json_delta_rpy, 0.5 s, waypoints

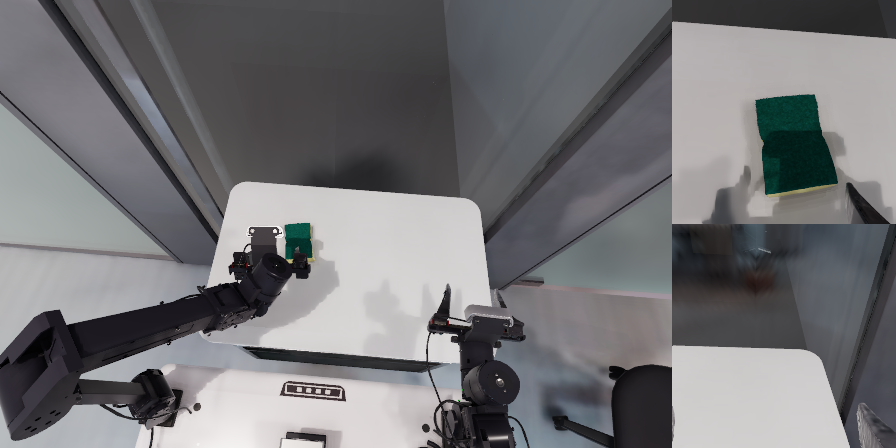R 244 -305 189, 99 -7 -9, -6 -100 8, 87. L 327 105 126, 79 -2 -61, 4 -100 8, 88. Camera 33 -36 876, 45 2 -89, 7 -100 2

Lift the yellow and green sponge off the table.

{"left": {"position": {"x": 32.9, "y": -37.6, "z": -46.0}, "rotation": {"roll": 4.0, "pitch": 17.4, "yaw": 7.2}}}
